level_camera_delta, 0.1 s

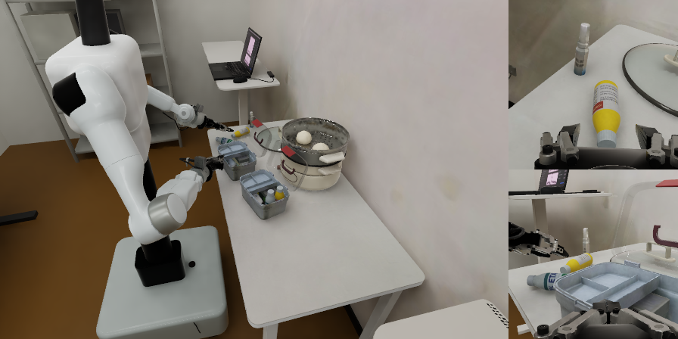R -144 719 1078, 32 21 92, 95 0 -33, 0. L -144 756 1406, 71 52 47, 62 -16 -77, 65. Camera 822, 0 59 80, 100 0 0

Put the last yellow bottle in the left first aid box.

R503499500500500499500 L503496500500500498500
